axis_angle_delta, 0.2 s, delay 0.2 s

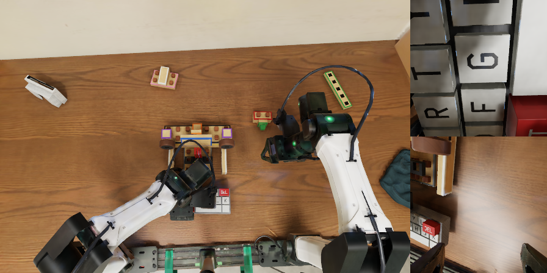R 262 -197 173, 6 36 -93, 11 -93 -36, 58. L 164 64 43, 2 -3 -100, -100 5 -2, 76. Camera 48 -5 911, 35 0 -94, -4 -100 -1

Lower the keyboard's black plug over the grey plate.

right position: 0.2 0.3 0.9; rotation: 0.71 -0.66 0.24 2.1; gripper: 6.0
left position: 0.2 0.3 -0.4; rotation: 0.91 0.15 0.39 1.2; gripper: 3.5
